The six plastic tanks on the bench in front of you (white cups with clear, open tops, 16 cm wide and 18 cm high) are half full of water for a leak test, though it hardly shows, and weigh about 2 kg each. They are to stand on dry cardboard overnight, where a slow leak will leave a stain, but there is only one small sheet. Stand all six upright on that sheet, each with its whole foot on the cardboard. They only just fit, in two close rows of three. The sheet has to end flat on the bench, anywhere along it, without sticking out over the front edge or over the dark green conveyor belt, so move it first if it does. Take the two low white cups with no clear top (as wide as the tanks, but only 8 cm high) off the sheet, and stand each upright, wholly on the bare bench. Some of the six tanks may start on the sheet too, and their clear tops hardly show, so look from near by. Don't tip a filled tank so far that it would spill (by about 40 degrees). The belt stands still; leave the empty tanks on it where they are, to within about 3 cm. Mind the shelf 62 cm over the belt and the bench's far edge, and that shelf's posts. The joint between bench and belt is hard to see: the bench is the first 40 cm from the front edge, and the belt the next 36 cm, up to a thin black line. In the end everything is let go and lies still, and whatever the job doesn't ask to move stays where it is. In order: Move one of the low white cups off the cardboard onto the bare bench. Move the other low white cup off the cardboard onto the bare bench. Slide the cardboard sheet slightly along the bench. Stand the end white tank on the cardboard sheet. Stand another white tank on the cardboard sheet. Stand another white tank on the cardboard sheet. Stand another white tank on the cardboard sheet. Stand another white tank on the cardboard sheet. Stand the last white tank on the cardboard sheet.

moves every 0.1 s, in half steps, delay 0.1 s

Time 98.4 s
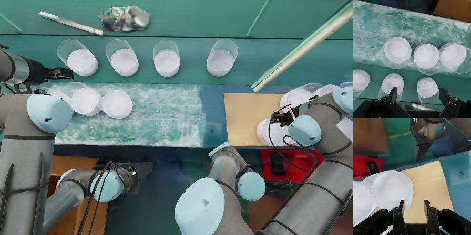C577 R612676282500600500403500526044 L377636321489595530402495482087

L321590525476474494500
L282618509474470491500
L244646485471466487500
L288622481477472488500
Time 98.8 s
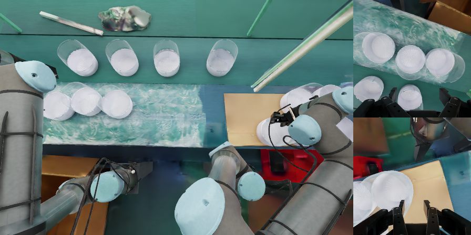C577 R612676282500600500403500526044 L353648324489598518405495471087

L263644455476470484500
L327608459484478489500
L310626438483476485500
L309632422483474485500
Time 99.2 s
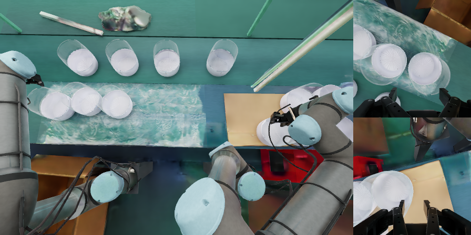C577 R612676282500600500403500526044 L327664319493599507408496460087

L316632414485476485500
L350612422489480486500
L397578443492486489500
L440548465497492495500
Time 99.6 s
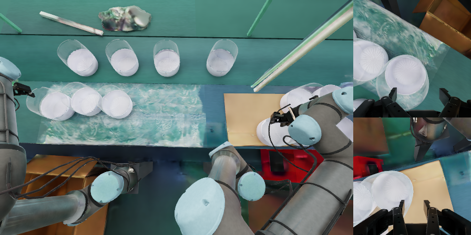C577 R612676282500600500403500526044 L308677311498600501412499453087

L468524482
L484512493
L491506498
L496502499
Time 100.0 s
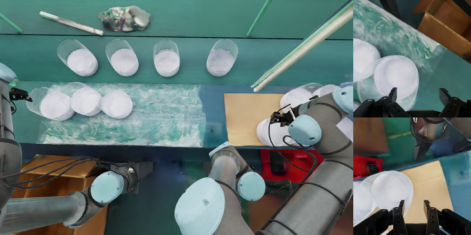C577 R612676282500600500403500526044 L303682308500600500413500450087

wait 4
R498498502500498500500
R495494515502492500500
R488486533500484500500
R477478558500474500500
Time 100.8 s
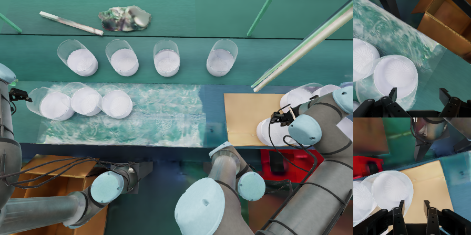C577 R612676283500600500403500525044 L302682307500600500413500450087

R463470583500464500500
R446464609500452500500
R426458633500442500500
R400456654500432500500
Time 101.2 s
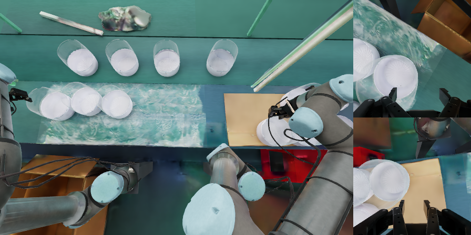C577 R607672294500600500400500509044 L302682307500600500413500450087

R371454672500424500500
R335456686500416500500
R362468646500434500500
R331474648500430500500
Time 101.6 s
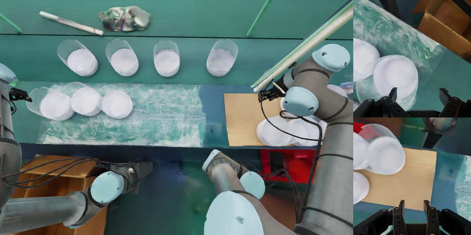C577 R592666314500600500403500477044 L303682308500600500413500450087

R295478649500424500500
R329486615500440500500
R283488620500430500500
R239494615500422500500
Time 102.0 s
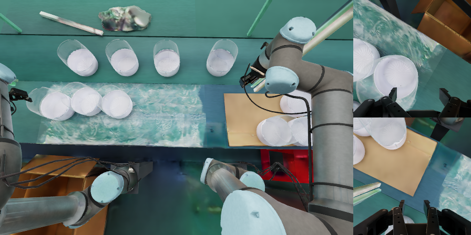C577 R571664330500600500413500451044 L303682307500600500413500450087

R281498588500438500500
R232504579500428500500
R298506552500448500500
R243512543500436500500
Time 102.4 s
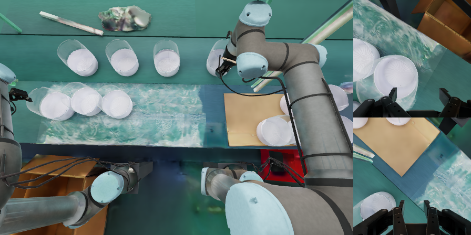C577 R542664342500600500430500428044 L303682307500600500413500450087

R193518524500428500500
R242516514500440500500
R196524491500432500500
R274520483500450500500
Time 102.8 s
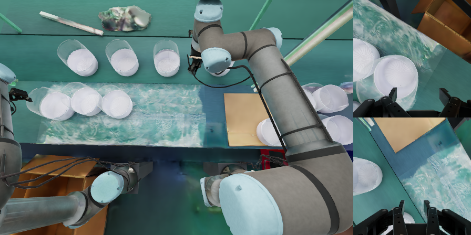C577 R510665345500600500451500413044 L303682307500600500413500450087

R231530457500442500500
R297524461500456500500
R250534433500446500500
R309526444500458500500
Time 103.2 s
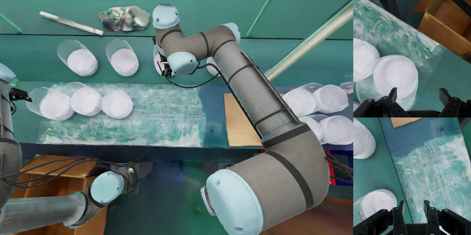C577 R484668342500600500469500405044 L303682307500600500413500450087

R267534414500450500500
R238542383500444500500
R286536398500454500500
R273542374500450500500
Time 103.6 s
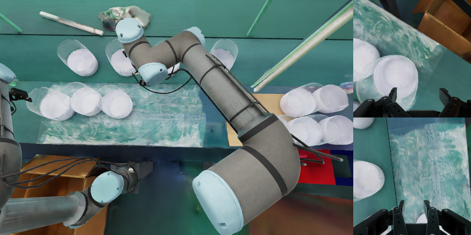C577 R453672331500600500492500400044 L303682307500600500413500450087

R278544358500450500500
R328536385500460500500
R333538376500460500500
R350536379500464500500
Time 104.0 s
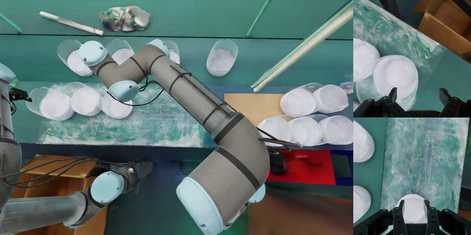C577 R429677317500600500511500401044 L303682307500600500413500450087

R367534386500468500500
R395528404500474498500
R430520434500482498500
R459512459500490498500
